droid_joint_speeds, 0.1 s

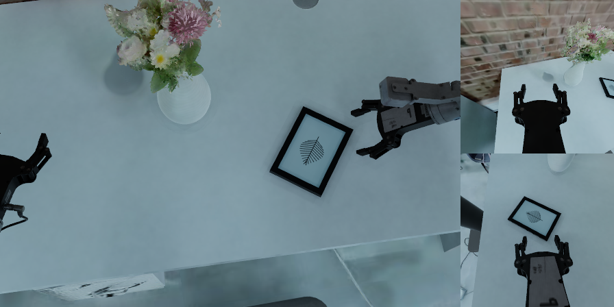R joints 47 51 -50 -60 25 -3 79, 467 -253 55, 5 75 -66, 100 -6 0, 70. L joints 5 13 -30 -126 -3 49 -47, 459 324 221, 93 -26 -27, -27 -96 0, 70. Camera 113 38 1044, 33 -4 -94, -12 -99 0

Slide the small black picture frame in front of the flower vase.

[0.08, 0.01, -0.14, 0.00, 0.02, -0.04, -0.03, 0.00, 0.00, 0.00, 0.00, 0.00, 0.00, 0.00, 0.00, 0.00]
